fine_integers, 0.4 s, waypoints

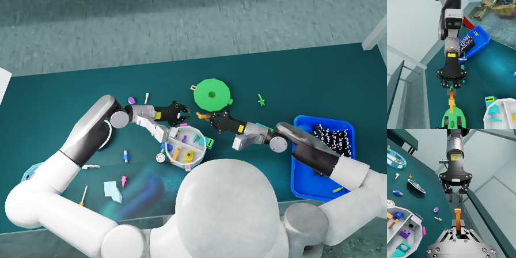R 418 -30 295, 44 90 -4, 66 -29 70, 7. L 430 47 312, 12 -87 -48, -67 28 -69, 17. Camera 8 51 1260, 36 -2 -93, -9 -100 -1
41796,-2951,29466,-12401,-17075,-19933,737,43011,4734,31196,9843,-22918,14283,1668

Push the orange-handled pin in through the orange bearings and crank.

41853,-3033,29456,-12387,-17096,-19859,0,43063,5332,31796,9825,-22890,14317,1732
